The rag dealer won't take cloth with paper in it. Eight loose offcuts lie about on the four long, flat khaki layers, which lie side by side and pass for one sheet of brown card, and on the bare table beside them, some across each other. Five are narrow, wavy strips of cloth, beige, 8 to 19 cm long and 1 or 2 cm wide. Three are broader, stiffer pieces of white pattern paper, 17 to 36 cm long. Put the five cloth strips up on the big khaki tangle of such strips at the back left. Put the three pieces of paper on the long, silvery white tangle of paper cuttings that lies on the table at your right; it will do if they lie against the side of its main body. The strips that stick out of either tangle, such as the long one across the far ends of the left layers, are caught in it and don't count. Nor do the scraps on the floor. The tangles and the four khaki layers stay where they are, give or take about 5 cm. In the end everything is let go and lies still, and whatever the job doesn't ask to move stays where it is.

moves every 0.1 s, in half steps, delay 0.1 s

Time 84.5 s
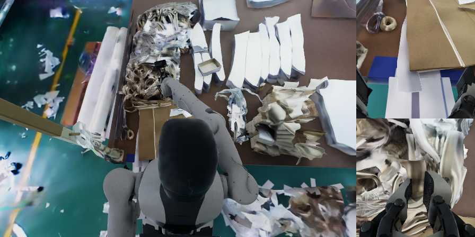C571 R471752414477562575596499530015e534691308 L434774272502517598600500498121e445694173

R497508496496500503522
R502502500500500500518
hold
hold
hold
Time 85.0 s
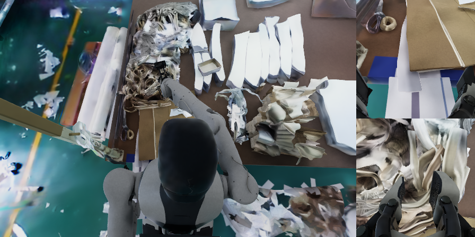C571 R471754414477562575595500530036e535692308 L434774272502517598600500498121e445694173

hold
hold
hold
hold
hold
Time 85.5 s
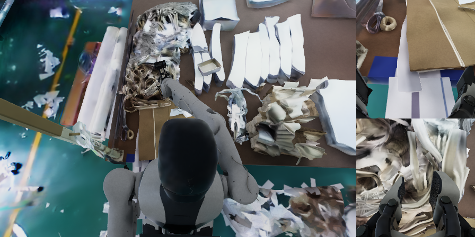C571 R471753414477562575595499530036e535692308 L434774272502517598600500498121e445694173

hold
hold
hold
hold
hold
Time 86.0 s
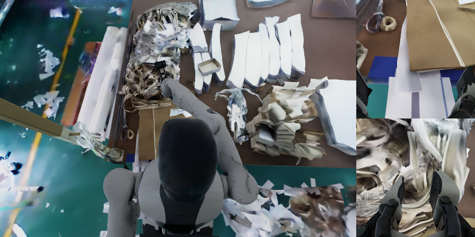C571 R471754414477562575595499530036e535692309 L434774272502517598600500498121e445694173

hold
hold
hold
R504480485496496499500
R510460468491492495500
R516452457489492494500
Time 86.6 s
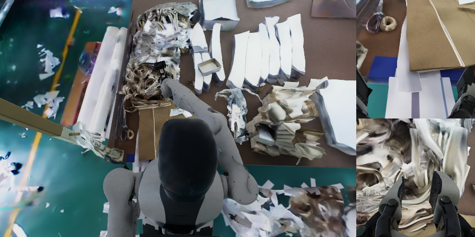C571 R471752411476564573595499532036e537689309 L434774272502517598600500498121e445694173

R521456448487490492500
R519478439487488492500
R523492438489490492500e555460500
R523514434487490492500e551476503
R519522435485490494500
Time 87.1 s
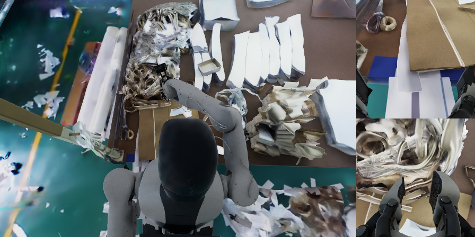C571 R475746399476572565592495540036e548675309 L434774272502517598600500498121e445694173

R521526438487490492500
R521526438487490492500
R523528436487490492500
R523528436487490492500
R523528436487490492500
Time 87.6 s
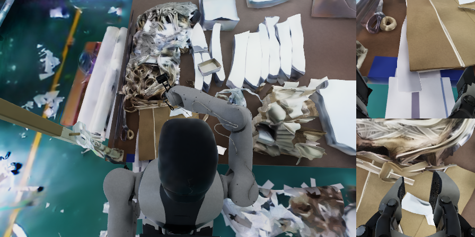C571 R480753381475581552587495549036e557669309 L434774272502517598600500498121e445694173

R523528436487490492500
R523528436487488492500
R521528436487488492500
R523528436487490492500
R521528436487490492500e522500499
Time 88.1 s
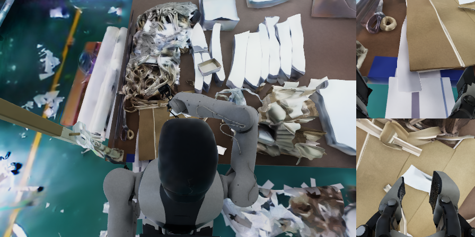C571 R486760365477588540581495558036e562666307 L434774272502517598600500498121e445694173

R523528436487490492505e520502499
R521528434487490492505
R520528432487490492500
R521528434487488492500
R521532436487488492500
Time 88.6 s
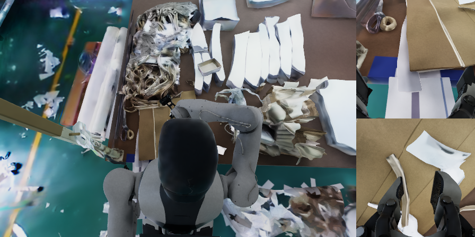C571 R491766349480594528575496566041e565665307 L434774272502517598600500498121e445694173

R522532440487490492500
R515520461491494493500
R512522470493494495500
R510526470493494495500
R509530466491494495500
